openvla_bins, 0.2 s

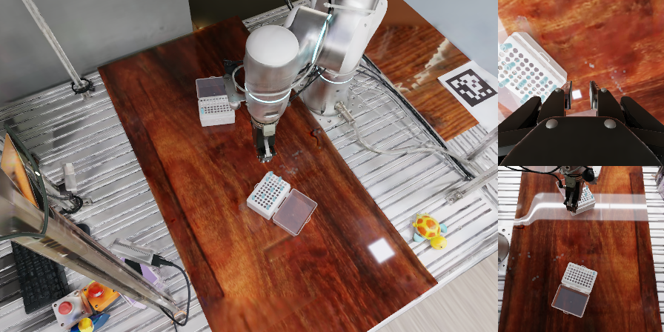R 35 -36 1005, -2 44 90, -22 -88 43, 23. Camera 1001, 2 -45 -89

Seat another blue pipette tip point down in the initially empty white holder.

143 144 128 129 110 94 60
